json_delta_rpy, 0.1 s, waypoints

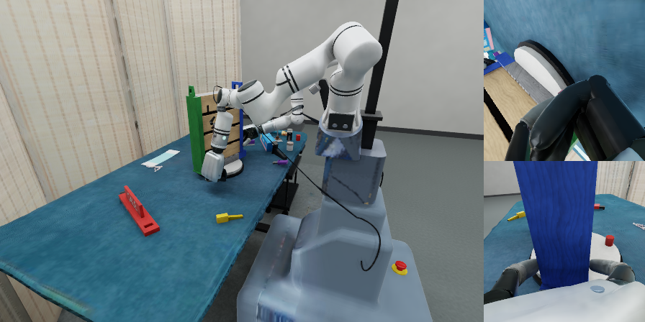R 438 -128 88, 14 96 -26, 99 -16 -5, 60, tips -4 84 135, -14 134 153, -15 87 76, -34 79 72, -51 80 66. L 427 104 39, 25 -75 -62, 24 66 -71, 16, tips 1 95 118, 21 114 147, 21 87 84, 37 78 73, 54 80 67. Camera 1 906 486, 34 -85 -40, -93 -37 -1

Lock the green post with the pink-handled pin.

{"right": {"position": {"x": -0.2, "y": 0.2, "z": 0.1}, "grip": 0.53, "thumb": {"thumb_x": 0.0, "thumb_y": -0.3, "thumb_z": 0.2}, "index": {"index_x": 0.0, "index_y": -0.2, "index_z": 0.0}}, "left": {"position": {"x": 2.3, "y": -2.0, "z": 0.0}, "rotation": {"roll": -0.1, "pitch": 0.2, "yaw": 0.9}, "grip": 0.00, "thumb": {"thumb_x": 0.1, "thumb_y": -0.1, "thumb_z": 0.3}, "index": {"index_x": 0.0, "index_y": -0.8, "index_z": -0.3}, "ring": {"ring_x": 0.0, "ring_y": 0.0, "ring_z": -0.1}}}
